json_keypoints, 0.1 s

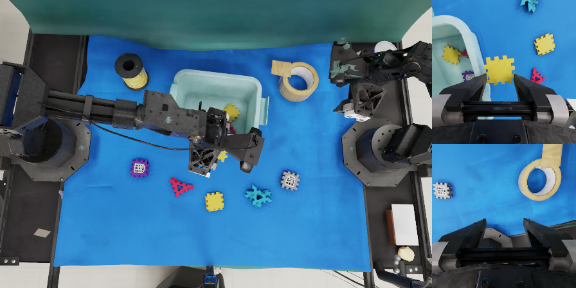R 104 -294 190, 5 21 -98, 98 -18 1, 60. L -24 10 144, -2 -17 -98, -95 30 -3, 45. Camera -158 20 819, 21 -2 -98, 1 -100 2
{"right": {"points": [98.2, -319.2, 307.3, 64.3, -286.3, 189.9, 143.0, -301.1, 190.3]}, "left": {"points": [-21.4, 30.8, 262.5, -55.1, 19.8, 143.3, 7.1, 0.4, 145.4]}}

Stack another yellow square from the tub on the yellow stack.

{"right": {"points": [98.2, -319.4, 307.2, 64.1, -286.4, 189.9, 143.3, -301.2, 190.4]}, "left": {"points": [-85.4, 45.6, 238.7, -118.7, 29.4, 120.9, -60.9, 21.4, 120.1]}}
